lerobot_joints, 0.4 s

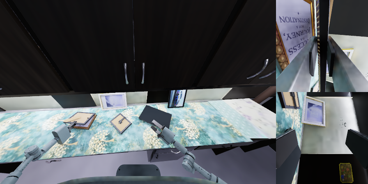R joints 112 -56 -140 -97 -146 12 85, 460 -133 200, 71 71 0, 0 0 100, 88. L joints -78 -63 74 -89 -116 20 0, 535 662 94, 95 -9 -30, 30 -2 95, 14. Base. Camera 120 1 857, 77 0 -64, 0 -100 0
{"right_j1.pos": 111.6, "right_j2.pos": -56.3, "right_j3.pos": -140.3, "right_j4.pos": -96.8, "right_j5.pos": -145.6, "right_j6.pos": 12.2, "right_j7.pos": 85.3, "right_grip.pos": 100, "left_j1.pos": -78.5, "left_j2.pos": -63.2, "left_j3.pos": 74.2, "left_j4.pos": -88.7, "left_j5.pos": -116.3, "left_j6.pos": 20.2, "left_j7.pos": 0.1, "left_grip.pos": 16, "forward.pos": 0.0, "left.pos": 0.0, "turn_left.pos": 0.0}

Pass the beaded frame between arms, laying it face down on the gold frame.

{"right_j1.pos": 111.6, "right_j2.pos": -56.3, "right_j3.pos": -140.3, "right_j4.pos": -96.8, "right_j5.pos": -145.6, "right_j6.pos": 12.2, "right_j7.pos": 85.3, "right_grip.pos": 100, "left_j1.pos": -78.9, "left_j2.pos": -63.8, "left_j3.pos": 73.8, "left_j4.pos": -87.7, "left_j5.pos": -116.3, "left_j6.pos": 20.8, "left_j7.pos": 1.1, "left_grip.pos": 0, "forward.pos": 0.0, "left.pos": 0.0, "turn_left.pos": 0.0}
